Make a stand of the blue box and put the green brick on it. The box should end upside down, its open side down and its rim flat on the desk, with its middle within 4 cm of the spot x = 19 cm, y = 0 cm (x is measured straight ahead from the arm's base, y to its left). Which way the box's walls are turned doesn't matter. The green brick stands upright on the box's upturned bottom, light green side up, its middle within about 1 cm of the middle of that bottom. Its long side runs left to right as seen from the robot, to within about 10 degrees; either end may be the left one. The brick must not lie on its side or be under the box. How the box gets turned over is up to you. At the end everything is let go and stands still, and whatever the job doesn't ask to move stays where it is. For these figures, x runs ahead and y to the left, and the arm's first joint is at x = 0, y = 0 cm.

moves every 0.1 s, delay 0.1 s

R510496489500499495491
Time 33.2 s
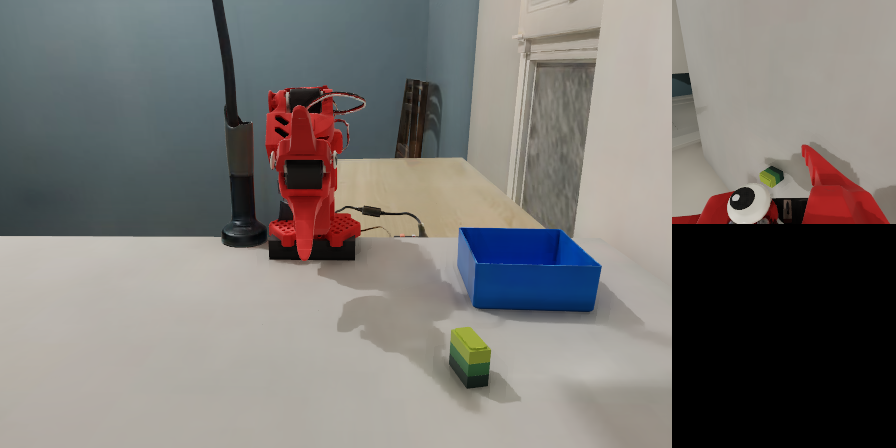C517 R493538351502571430497570571114

R521492478499497490491
R525493478501496491493
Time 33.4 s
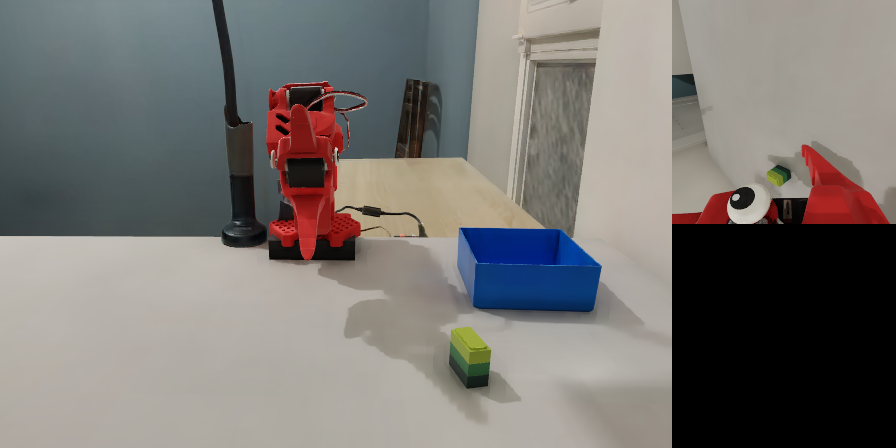C517 R494537348505570429501571570109

R529495483502495490488
R534495485501495488489
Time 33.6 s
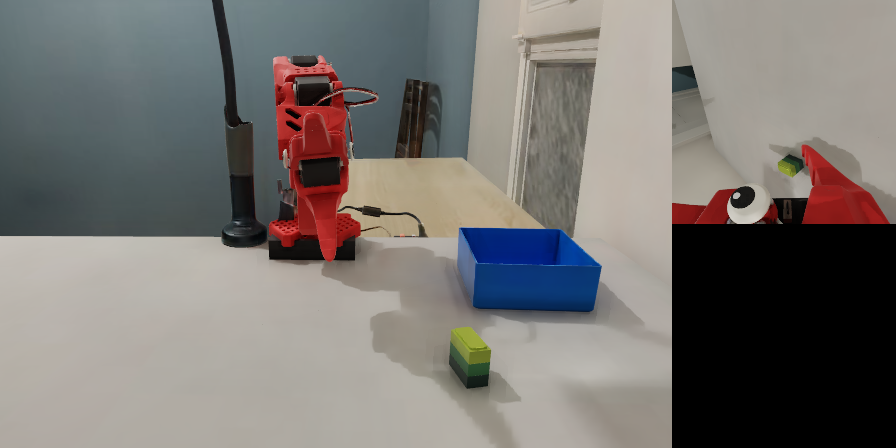C517 R499535344512570430505570571104

R533495487501495489492
R535497495502495488488
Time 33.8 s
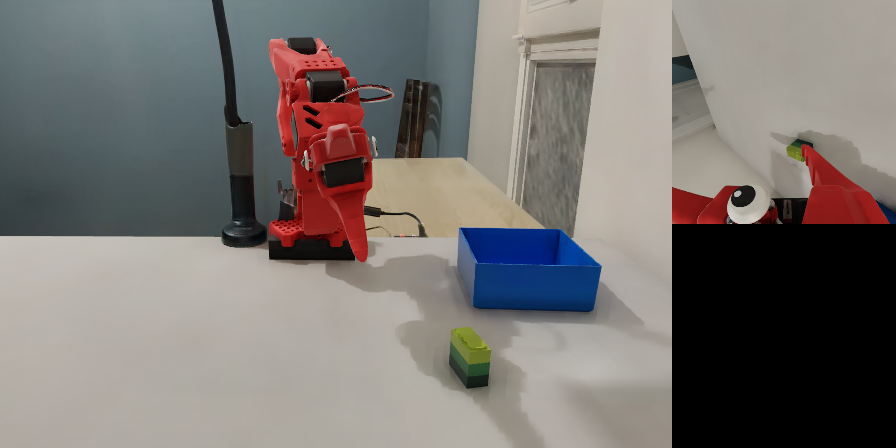C517 R507534340521570431511568572095

R538498500503495487490
R533499502502495489493
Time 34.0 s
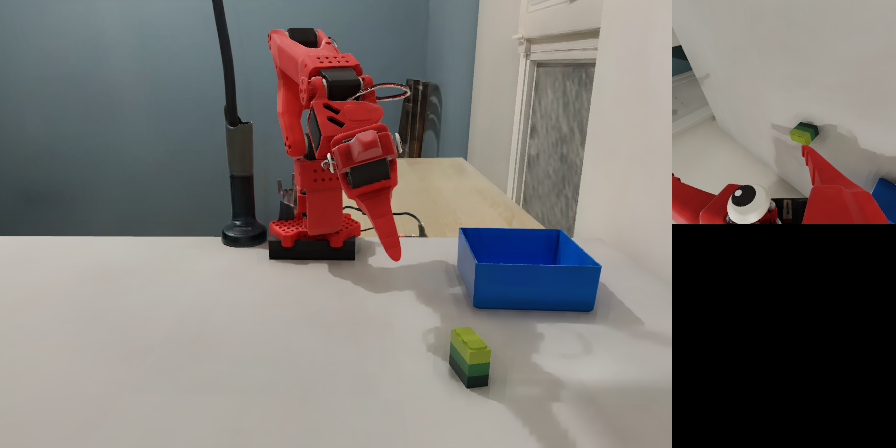C517 R512534340527569433515566574089

R532499507503495489488
R536500513505494488489
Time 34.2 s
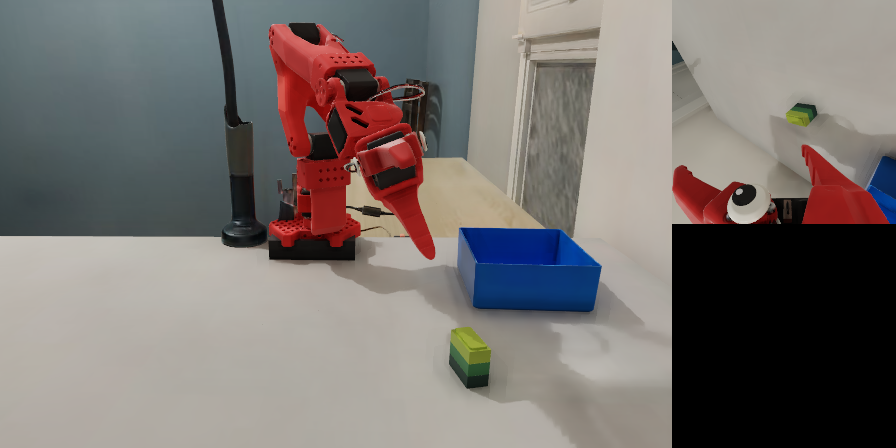C517 R518534340534568435519563576084

R531499512504494490492
R528500515505495490488
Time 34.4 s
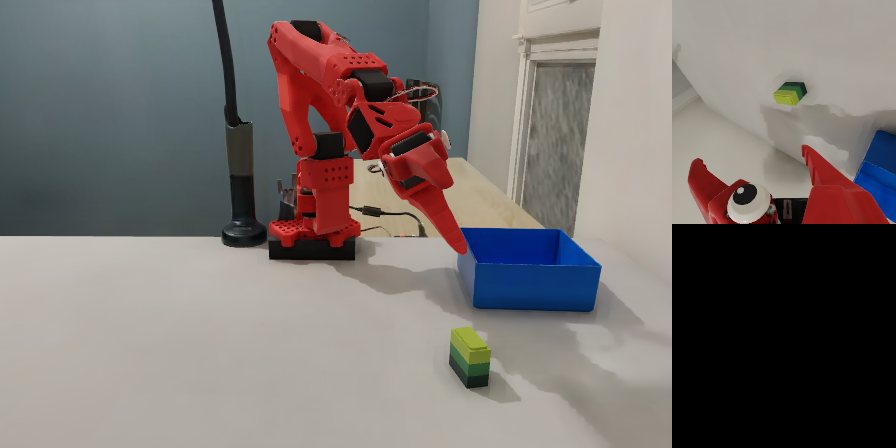C517 R526534343542568440522557579075

R531500520507495488490
R526500519506495490493
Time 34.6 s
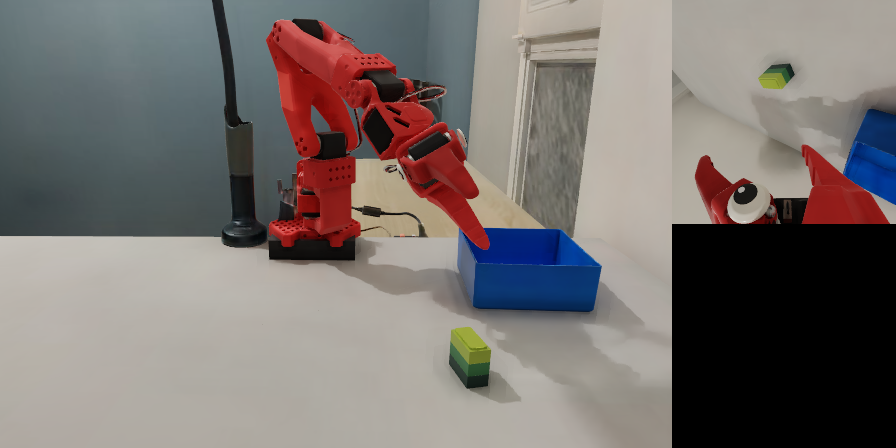C517 R530534346547567443524552582069

R524500521506495491488
R526501527508494490489
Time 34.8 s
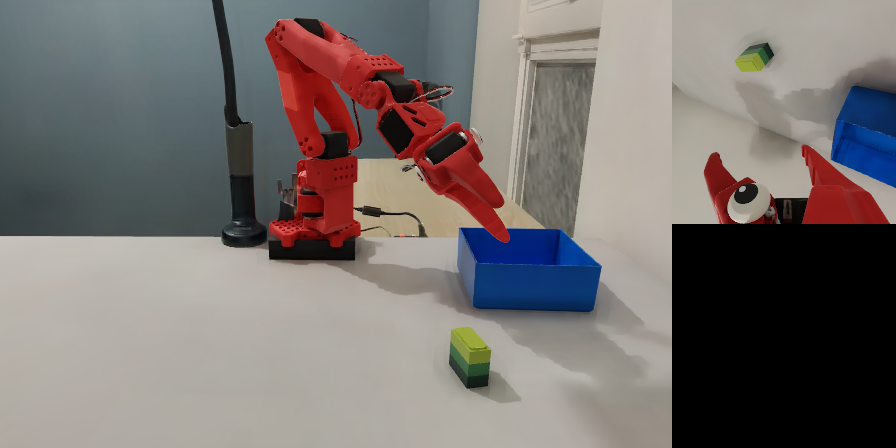C517 R535534349553566447526546585064

R521502524507494492493
R519503526508495492489
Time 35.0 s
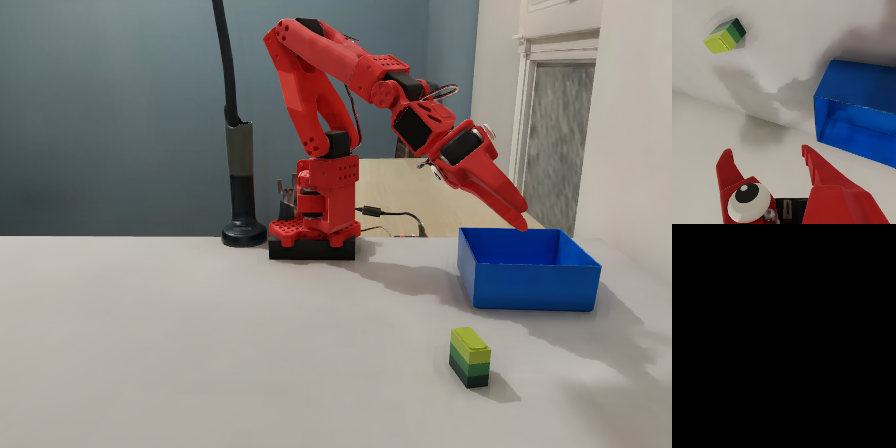C517 R541533355561564454527539588055

R520504531511494491490
R516505527509494494493
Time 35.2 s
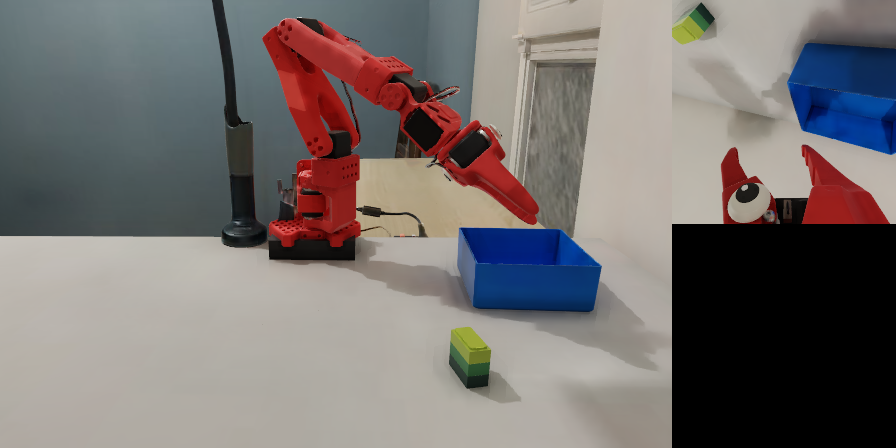C517 R544534361567563460527529592047

R514506527509494495489
R513507529510495494490
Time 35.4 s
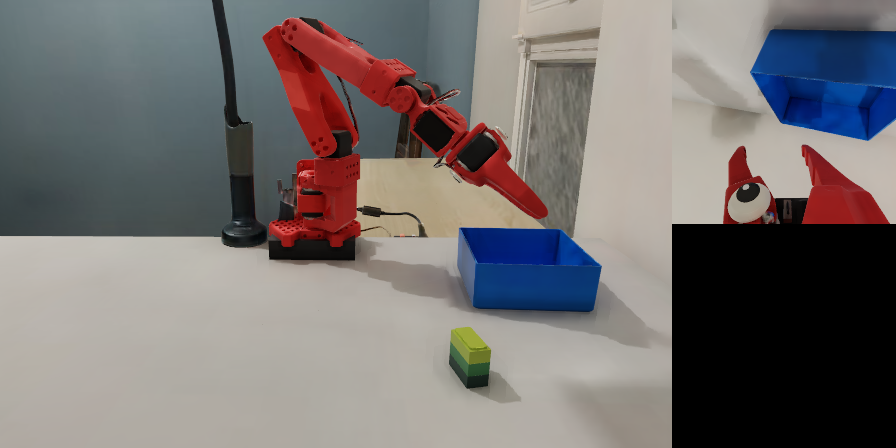C517 R546535364569563464526525593044

R512508529509494495493
R506505517505496498500
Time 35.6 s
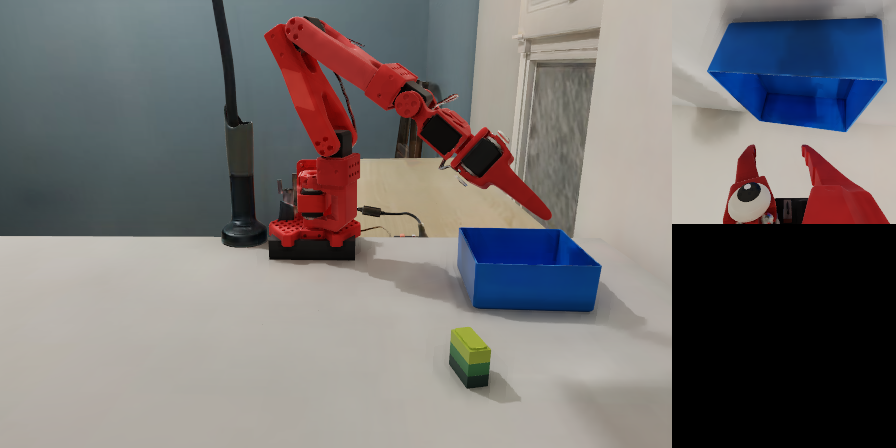C517 R550536370574561472524515596036

R504504515504497498490
R504505516506497498490
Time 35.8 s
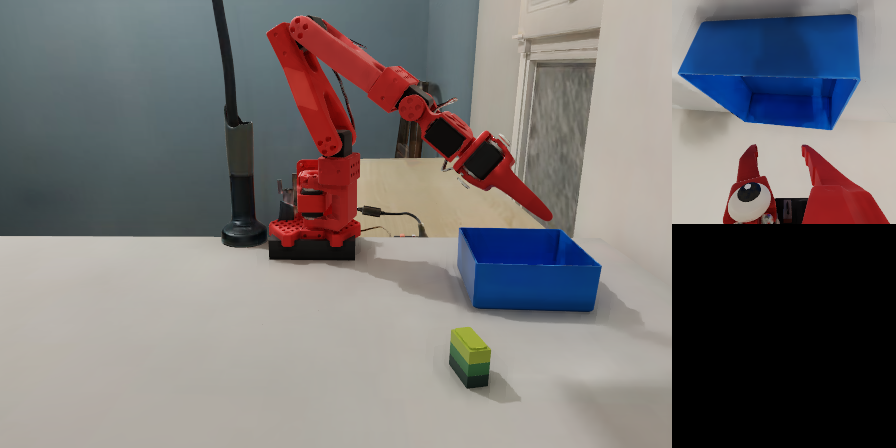C517 R550537372575561474523513596035

R504506517505496499493
R503504514504497498500
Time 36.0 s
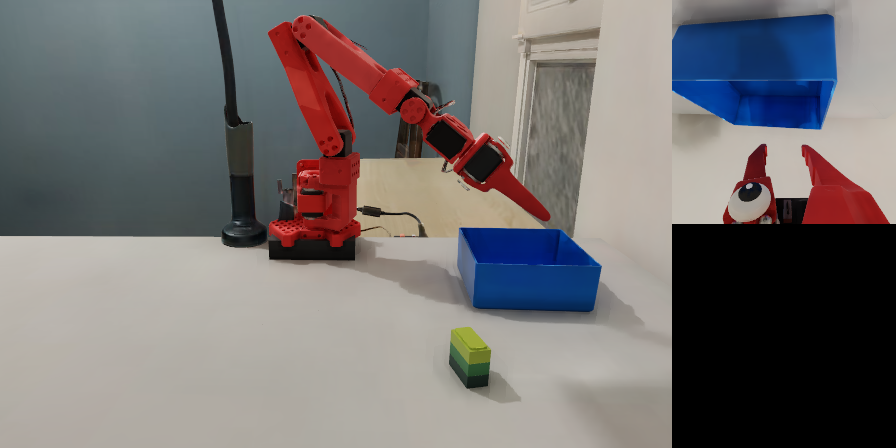C517 R551538375576561478522508597027

R503504512504497499500
R502504511503497499500
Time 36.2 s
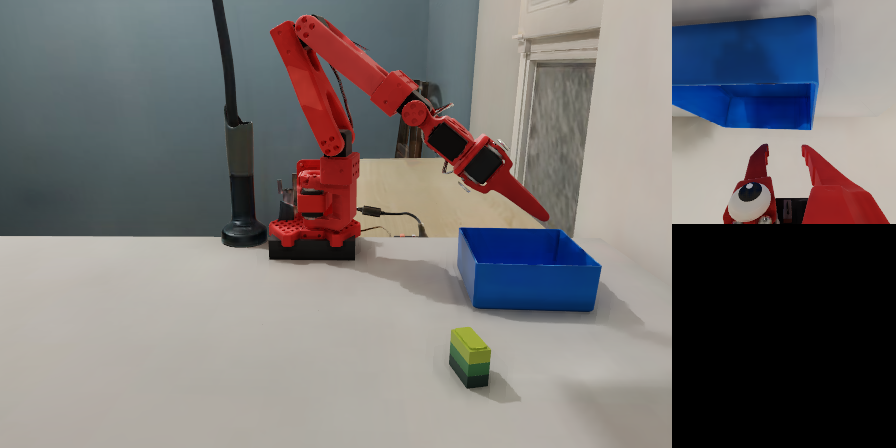C517 R552538377577561480521505598026

R502502510503497498500
R502503511503497499500
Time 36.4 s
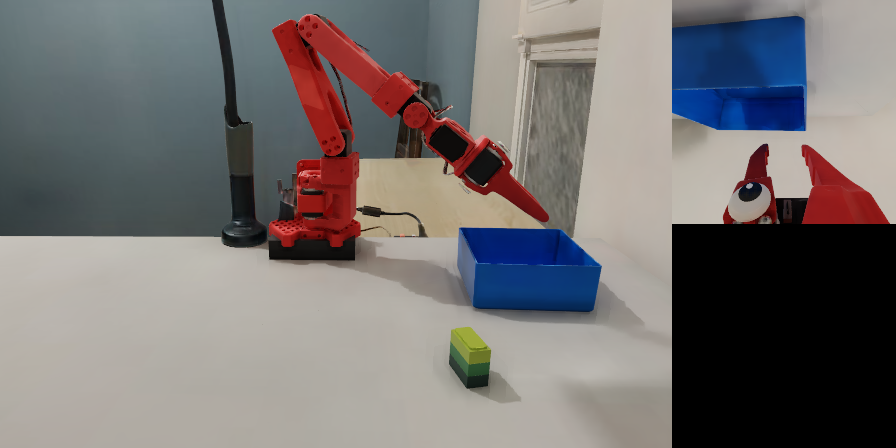C517 R552538378577561482520503598026

R502504511503497499500
R501503508502498500500
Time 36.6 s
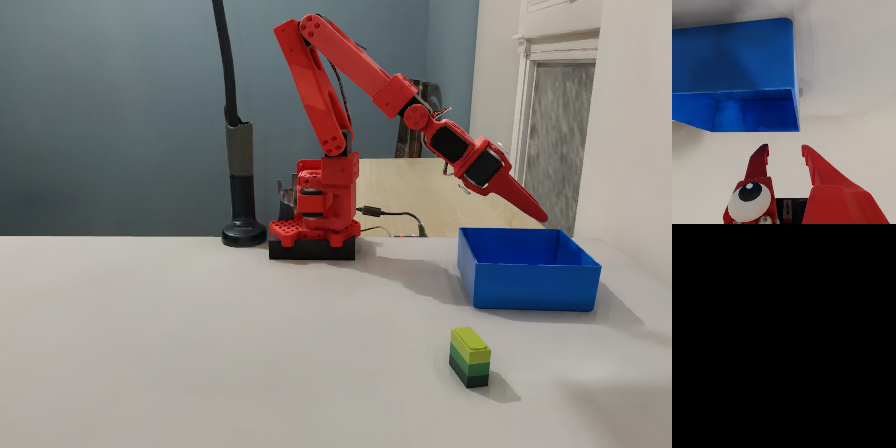C517 R552539379578560484520501598026

R500502505
R500501504
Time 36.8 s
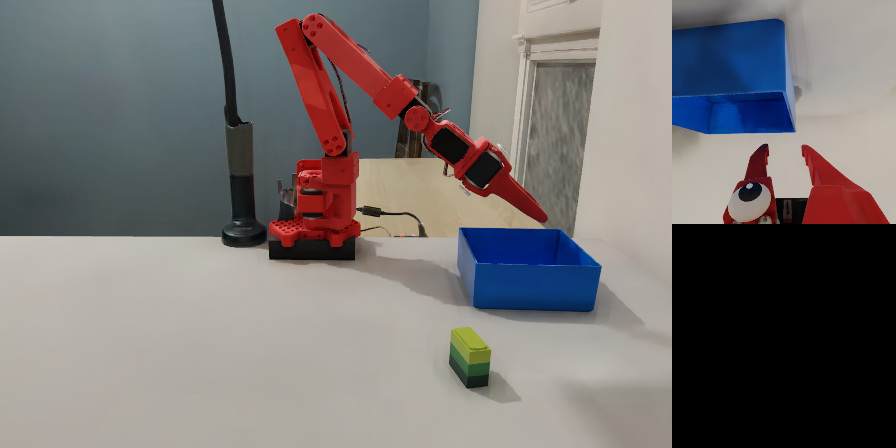C517 R553539380578560484519500598026

R500501504
R500501503
R500501503
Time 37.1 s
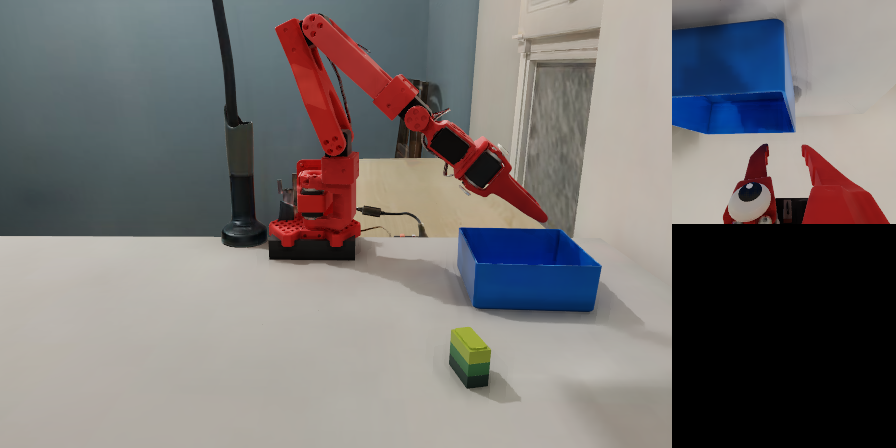C517 R553539380578560485519500598026

R500501503
hold
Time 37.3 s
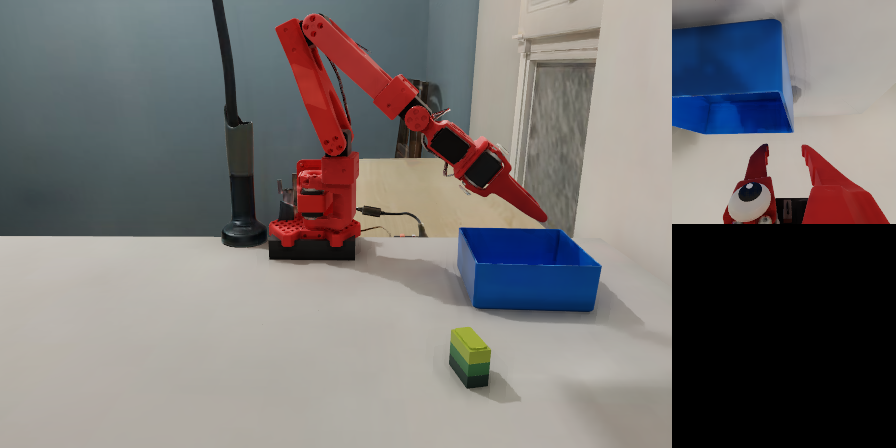C517 R553539381578560485519500598026

hold
hold
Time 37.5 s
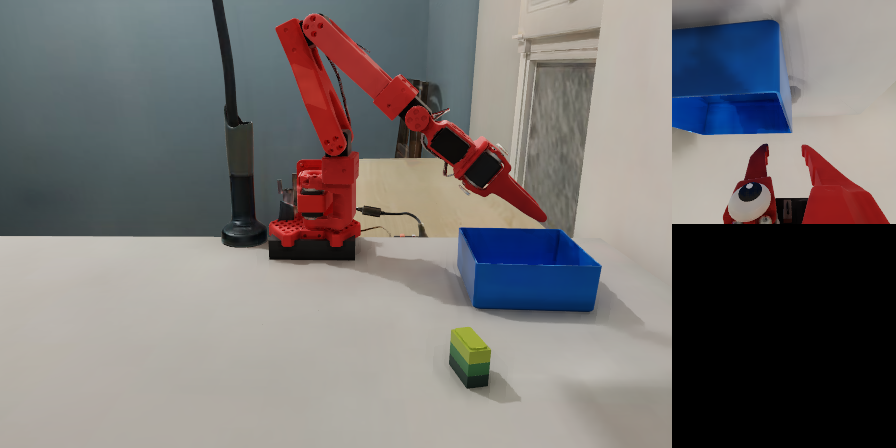C517 R553539381578560486518500598026

hold
R502510500
R503522500499499500500
R500524500
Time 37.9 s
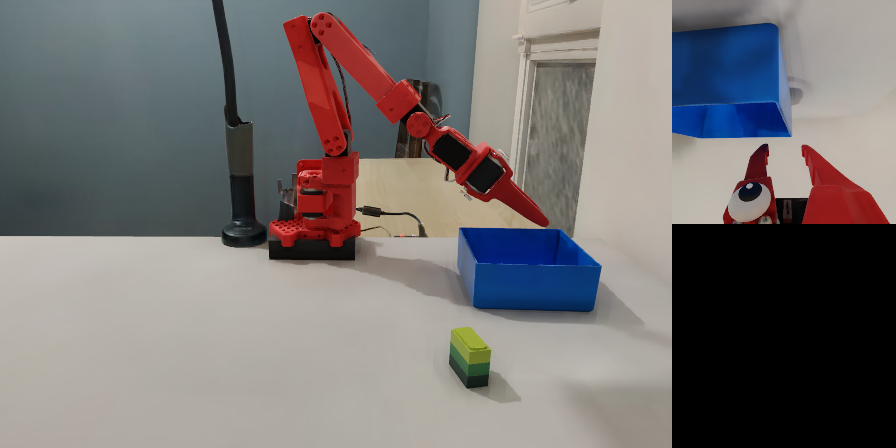C517 R554542381579559486518500598026

R499520500
R500510500500500499488
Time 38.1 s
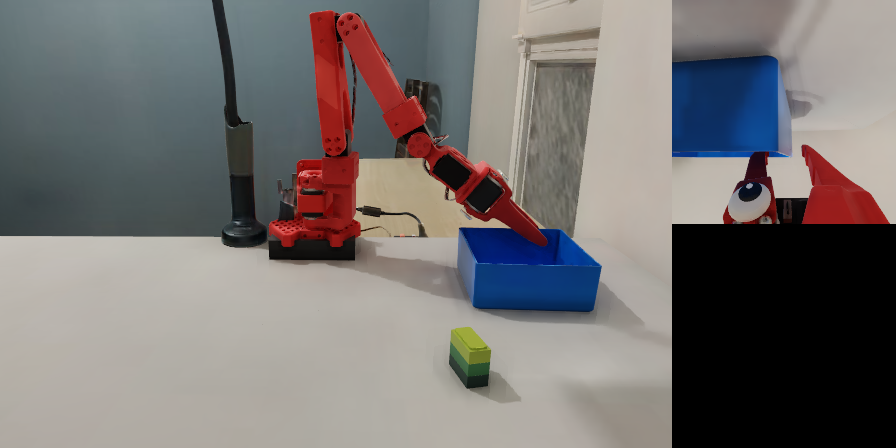C517 R554547381579560486518500598026

R500502500500500498488
R501499500500500498478
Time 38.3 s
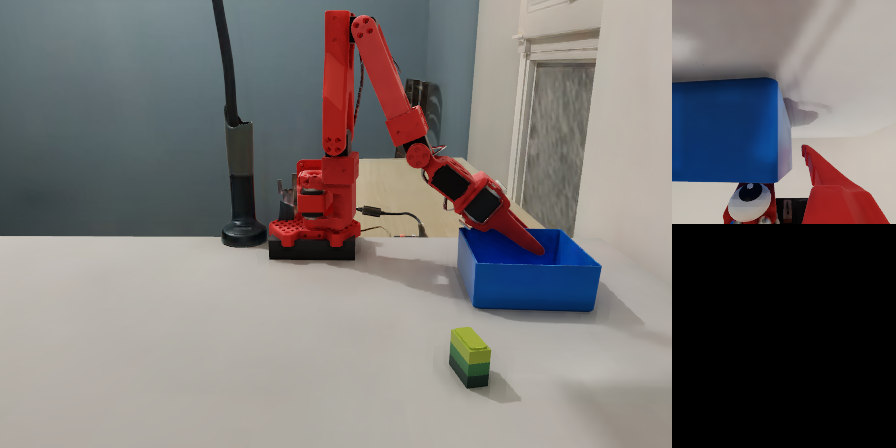C517 R554548381579560486518500598020

R500500500500500499484
R500500500500500499493
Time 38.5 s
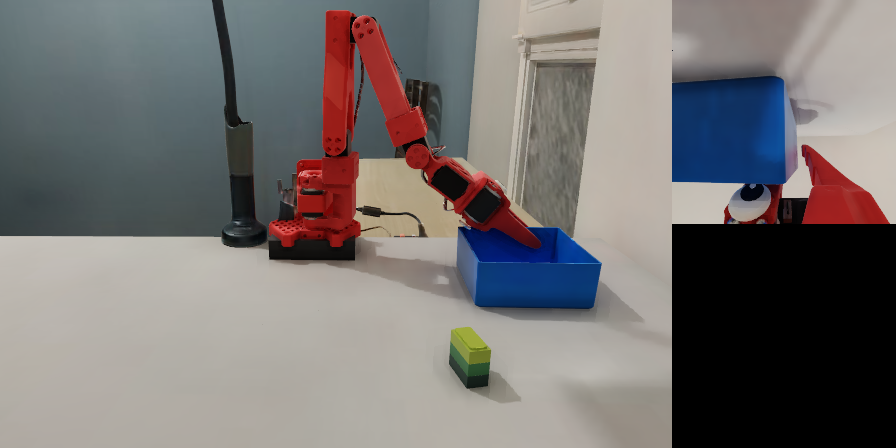C517 R554548381579559486518500598006

hold
hold
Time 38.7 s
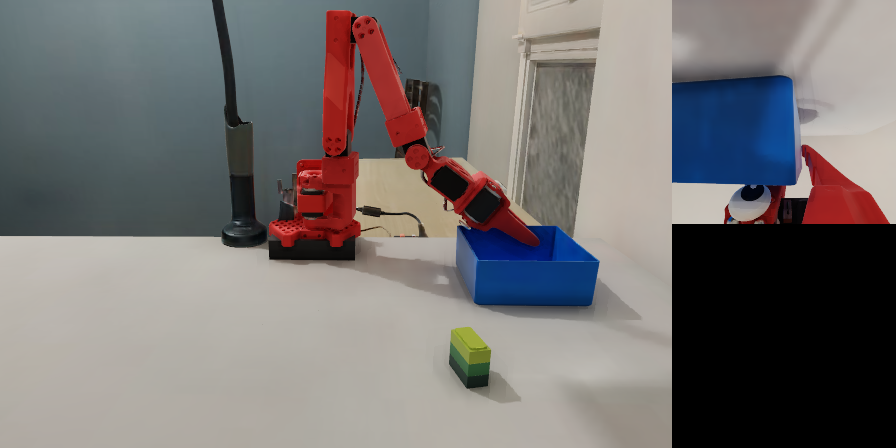C517 R554548381580559486517500598003

hold
R500497500
R500494500
R501486500493495500498
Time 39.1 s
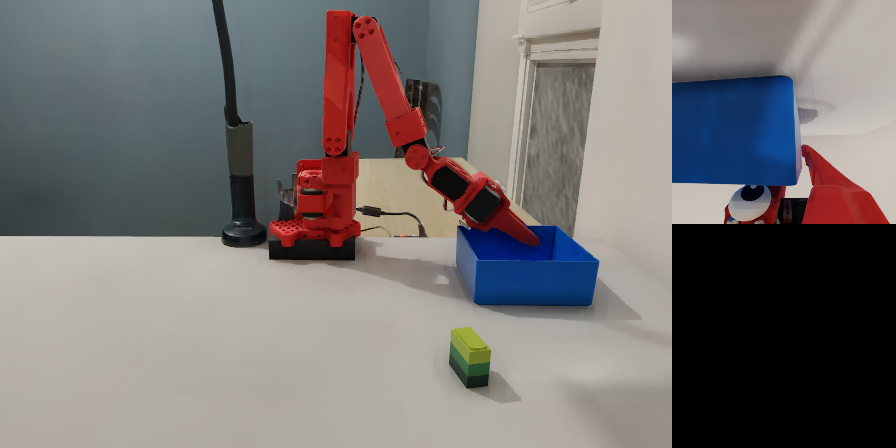C517 R553548381579559486517500598003

R502479500486490499498
R503469499483489495498
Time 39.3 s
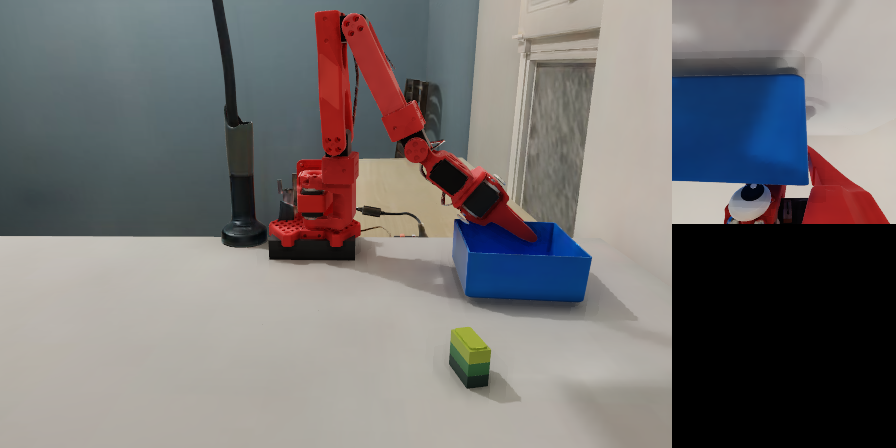C517 R553546381579560486514505599003

R502464500483490494498
R503475500490494495498
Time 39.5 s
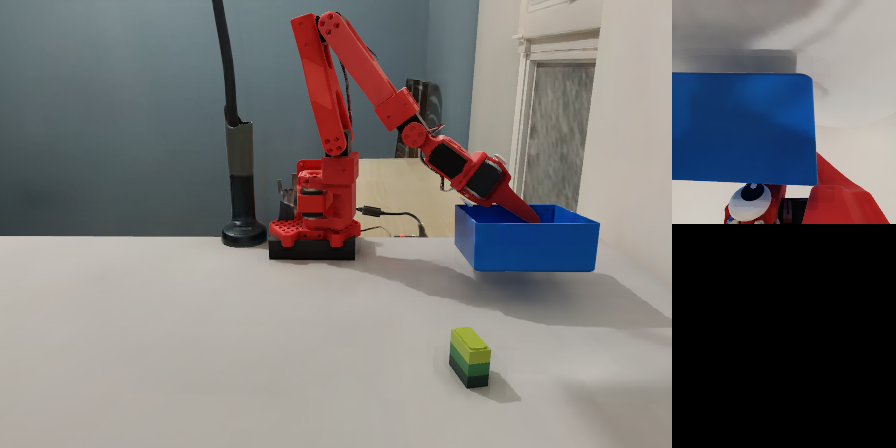C517 R553540381581557485506516598003

R502490500497498497498
R501497500
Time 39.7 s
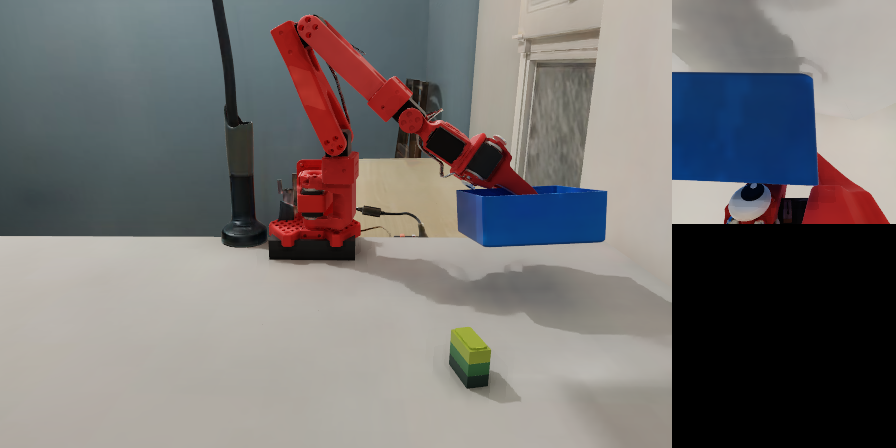C517 R553537381583554485504521598003

R501497500
R501497500
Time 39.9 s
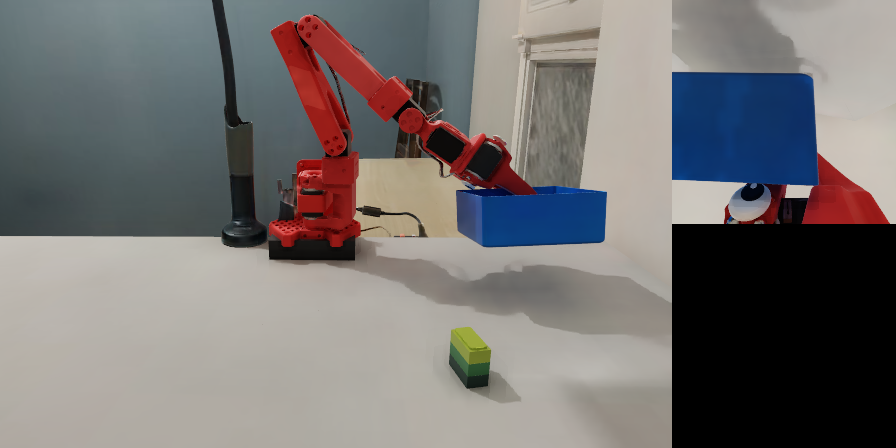C517 R553537381583554485504521598003

R501497500
R501497500
hold
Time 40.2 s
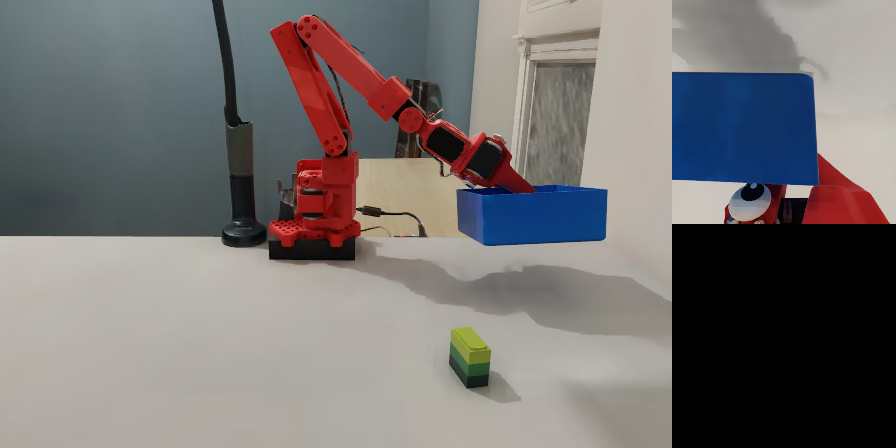C517 R553536381583554485504522598003

hold
hold
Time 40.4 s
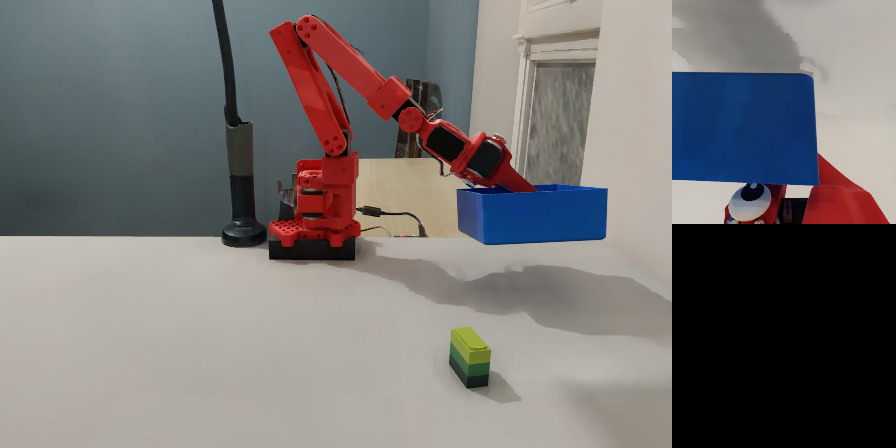C517 R553536381583554485503522598003

hold
R497499489492501501498
R494498478484501502498
R492496471482503502498
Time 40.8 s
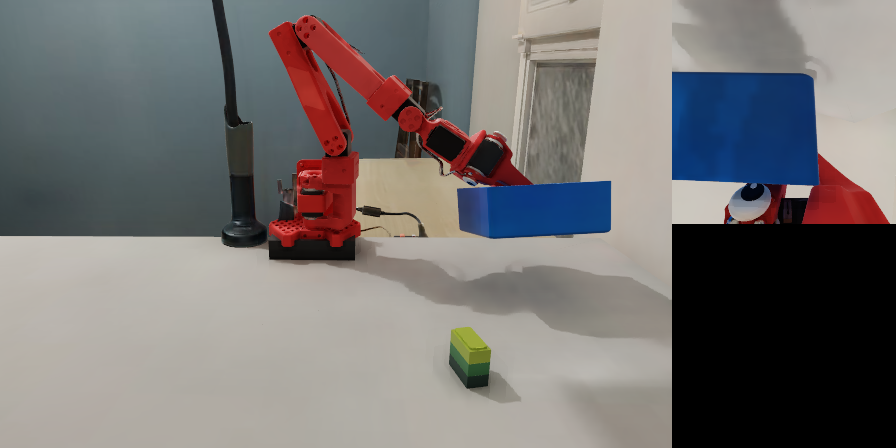C517 R553536380583553483500530595003

R489497469482504504498
R488496470482504504498
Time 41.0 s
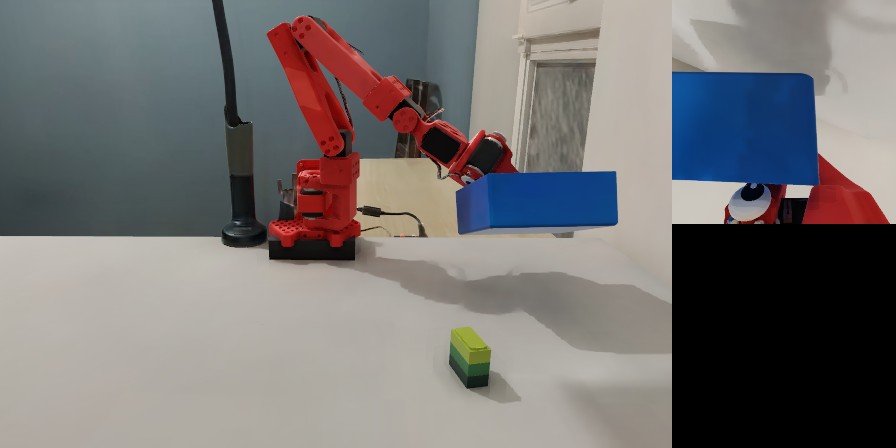C517 R552535374581553475499543590003

R487496471483504504498
R486496473483504505498
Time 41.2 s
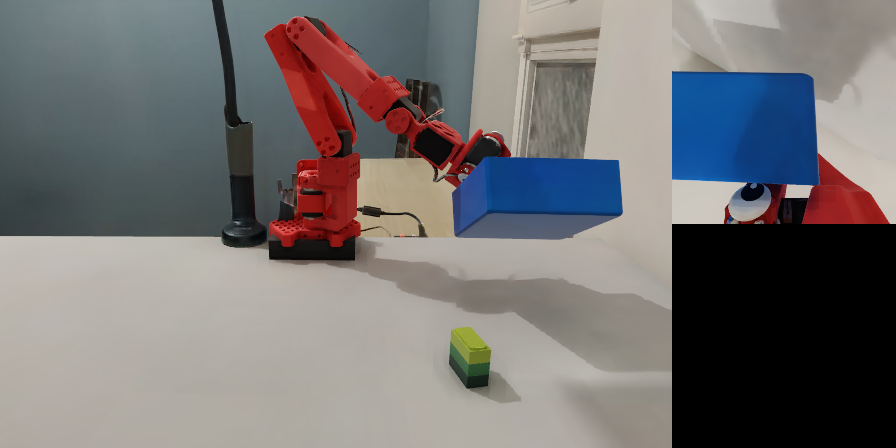C517 R549535369579552468498555584003

R485496474483504506498
R484497474483504507498
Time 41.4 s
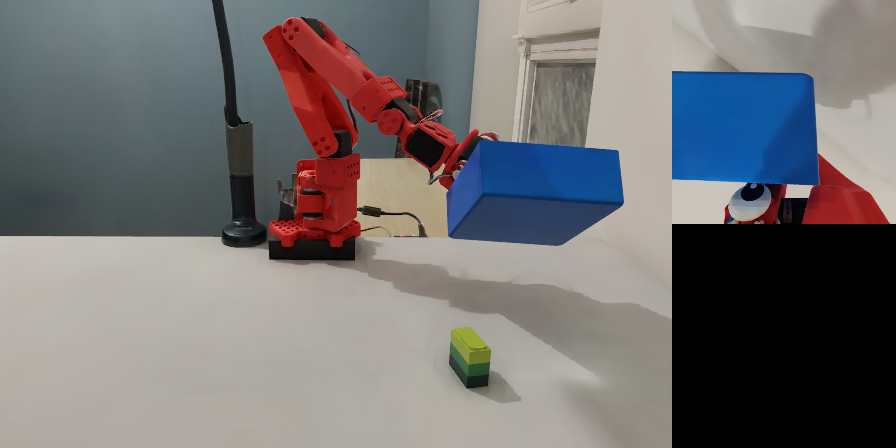C517 R547534364576551460496565576003

R483497474483505507498
R482498476484505508498
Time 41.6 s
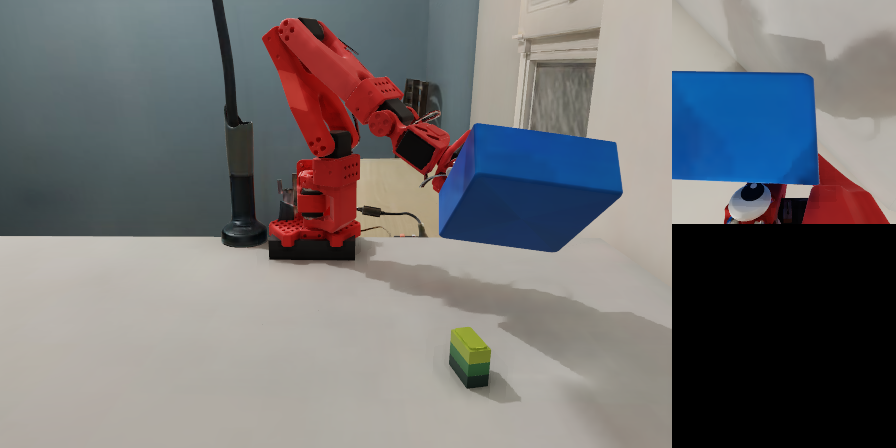C517 R544534359573550453493574567003

R480498477485505509498
R479498478485505510498
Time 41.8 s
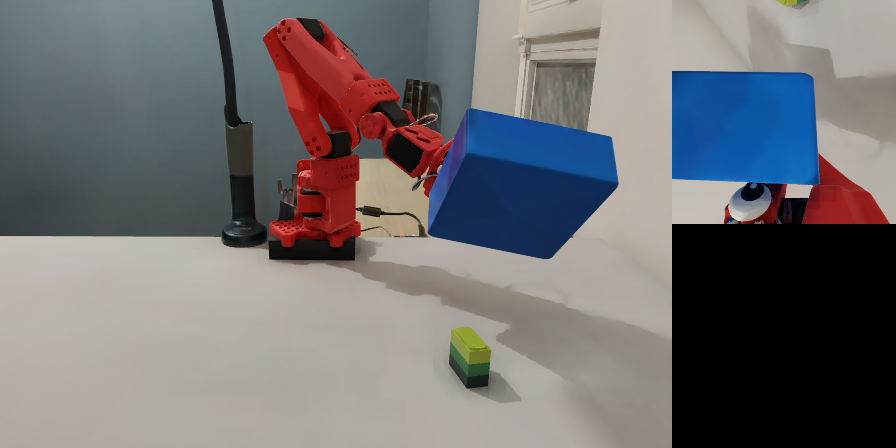C517 R540534355569549446489580558003

R479498479485505510498
R479499480486505511498
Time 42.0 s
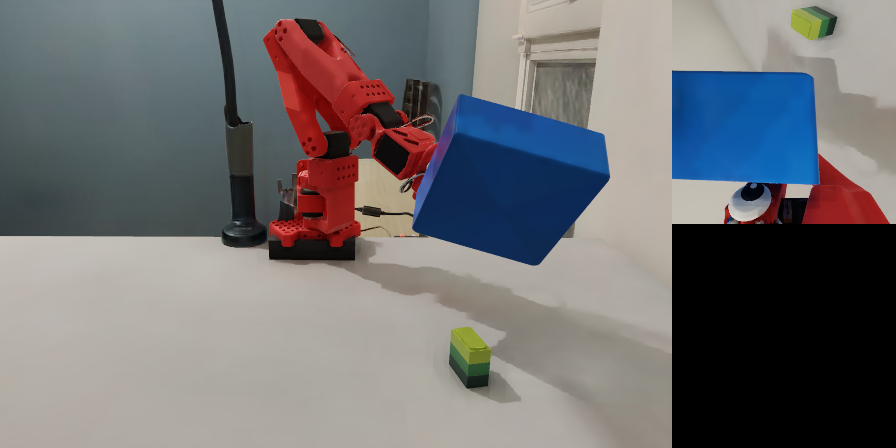C517 R537533351564548440483585549003

R478499481486505512498
R477500483487505513498
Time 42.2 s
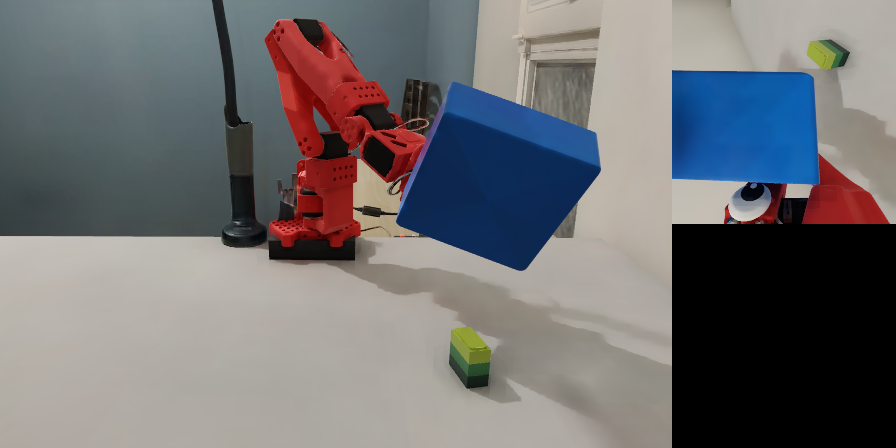C517 R533533347559546433476589540003

R475502484488505514498
R475501485489506514498
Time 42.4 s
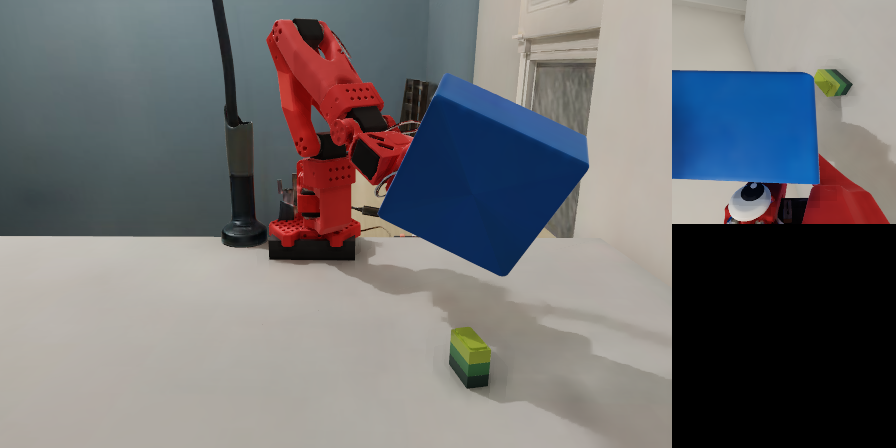C517 R529533344553544428468589531003

R475501486490506514498
R474502487490506515498
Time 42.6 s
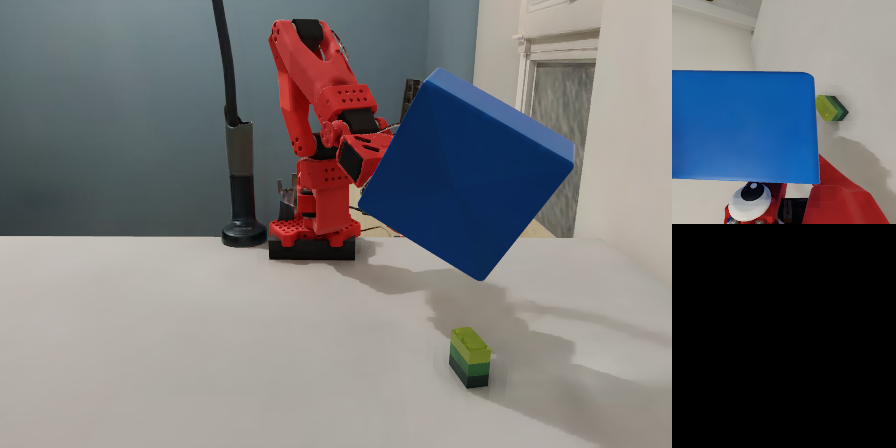C517 R523533341545543422457587523003

R473502488490506516498
R473503490492506516498
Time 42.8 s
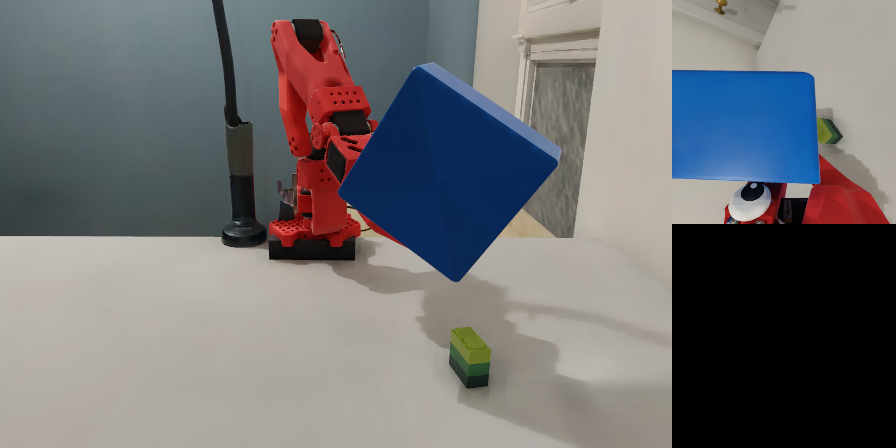C517 R518532339538540417448584516003

R473504491493506516498
R474504492493506516498
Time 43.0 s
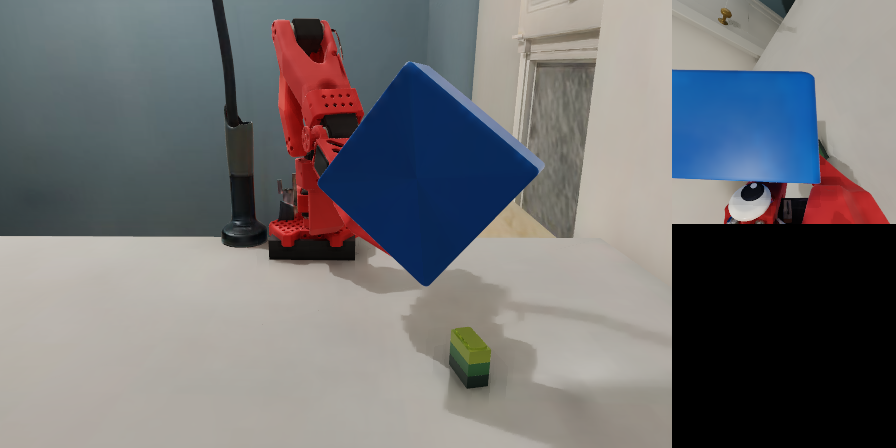C517 R515532337533540414440579514003

R472505493493506517498
R472507495496506517498
